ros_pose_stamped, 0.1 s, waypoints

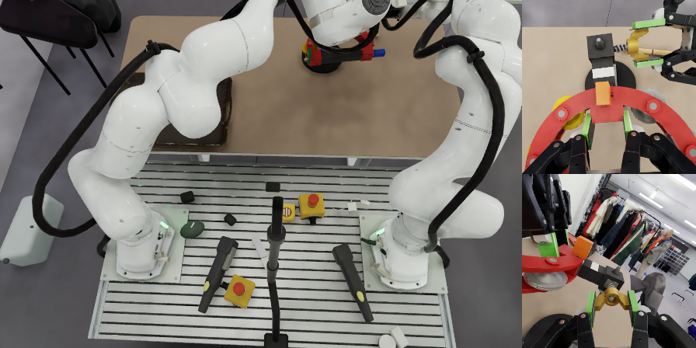R 665 -223 196, -17 99 1, 84 14 53, 45. L 556 -184 202, 54 8 -84, 15 -99 0, 40. Camera -313 9 1073, 41 2 -91, 4 -100 -1
right_pose: {position: {x: 0.6647, y: -0.2226, z: 0.1957}, orientation: {x: -0.289, y: -0.642, z: -0.589, w: 0.397}}
right_gripper: {position: 0.0446}
left_pose: {position: {x: 0.5557, y: -0.1836, z: 0.2023}, orientation: {x: -0.956, y: -0.070, z: -0.283, w: 0.020}}
left_gripper: {position: 0.0401}

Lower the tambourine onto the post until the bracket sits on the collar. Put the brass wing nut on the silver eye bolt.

right_pose: {position: {x: 0.6641, y: -0.2159, z: 0.1966}, orientation: {x: -0.290, y: -0.642, z: -0.589, w: 0.396}}
right_gripper: {position: 0.0045}
left_pose: {position: {x: 0.5560, y: -0.1835, z: 0.2016}, orientation: {x: -0.957, y: -0.071, z: -0.282, w: 0.021}}
left_gripper: {position: 0.0003}
